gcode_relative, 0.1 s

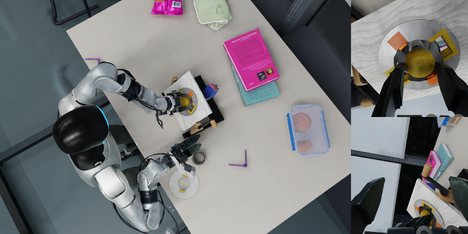R 307 -165 216, 100 3 2, 2 -17 -99, 83. L 355 -4 152, 67 -7 -74, 37 89 26, 38. Camera 157 -260 1229, 12 20 -97, 85 -53 0

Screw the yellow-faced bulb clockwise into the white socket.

T1 G91 G1 X0.0 Y0.0 Z0.0 A0.0 B0.0 C0.0 S83.2
T2 G91 G1 X0.1 Y-1.5 Z0.9 A-0.1 B-0.3 C-0.4 S26.4
